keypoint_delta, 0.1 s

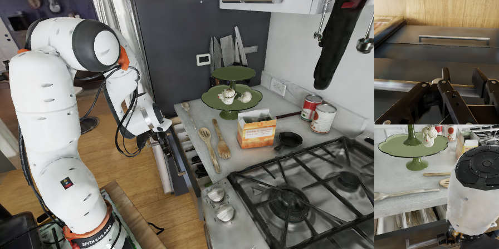R -170 673 740, 21 98 -4, -28 10 95, 36. Camera 584, -6 56 83, 99 11 0

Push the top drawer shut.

R555508521513497511515496502
